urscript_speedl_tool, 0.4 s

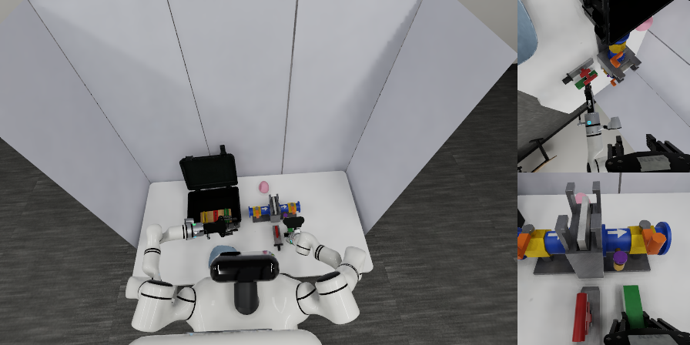R 145 1341 520, -6 87 49, 99 1 10, 25. L -129 1106 469, 94 25 24, -6 -58 81, 43. Camera 1376, -1 83 56, 100 2 0

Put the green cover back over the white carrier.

speedl(in_tool([0.009, -0.001, -0.017, 0.00, 0.00, 0.00]), a=5) # right
rq_move(255) # right
speedl(in_tool([0.000, 0.000, 0.000, 0.00, 0.00, 0.00]), a=5) # left
rq_move(74) # left
